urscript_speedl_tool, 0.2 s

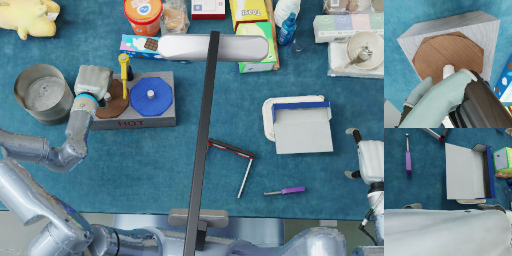R 412 1215 312, -44 84 34, -1 -38 93, 97, tips -21 77 139, -27 160 136, -31 81 85, -49 78 81, -63 79 64. L -235 1231 484, 35 94 -4, 13 0 99, 45, tips 19 93 125, 36 132 136, 29 80 71, 47 78 67, 63 84 55. Camera 1356, 0 95 30, 100 0 0

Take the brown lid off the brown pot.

speedl(in_tool([0.000, 0.000, 0.000, 0.00, 0.00, 0.00]), a=5) # right
rq_move(0) # right
set_thumb([0.000, 0.000, 0.000]) # right
set_index([0.000, 0.000, 0.000]) # right
set_middle([0.000, 0.000, 0.000]) # right
set_ring([0.000, 0.000, 0.000]) # right
set_little([0.000, 0.000, 0.000]) # right
speedl(in_tool([0.002, 0.000, 0.016, 0.00, 0.00, 0.00]), a=5) # left
rq_move(142) # left
set_thumb([0.000, 0.000, 0.000]) # left
set_index([0.000, 0.000, 0.000]) # left
set_middle([0.000, 0.000, 0.000]) # left
set_ring([0.000, 0.000, 0.000]) # left
set_little([0.000, 0.000, 0.000]) # left
